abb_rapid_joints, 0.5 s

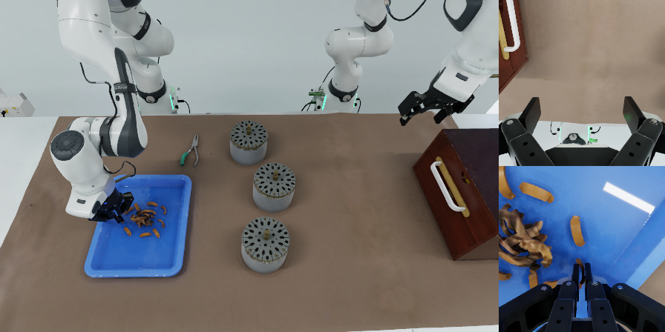R joints -1 19 -2 -116 2 136 -33, 601 -426 28, 0 0 -100, 50 -87 0, 8. L joints -2 -1 -3 -94 -1 86 -4, 518 393 330, -14 0 -99, 4 -100 0, 88. Camera 1037 -77 865, -59 5 -80, 5 100 3
T_ROB_R: MoveAbsJ [-0.5,19.3,-1.9,-115.5,1.6,135.7,-32.7], vmax, fine, tool0;
T_ROB_R: g_MoveTo 8.3;
T_ROB_L: MoveAbsJ [-2.5,-1.0,-3.3,-94.0,-0.8,85.8,-4.3], vmax, fine, tool0;
T_ROB_L: g_MoveTo 87.6;

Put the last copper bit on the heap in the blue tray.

T_ROB_R: MoveAbsJ [-0.1,19.0,-2.1,-115.6,1.6,135.1,-32.6], vmax, fine, tool0;
T_ROB_R: g_MoveTo 0.0;
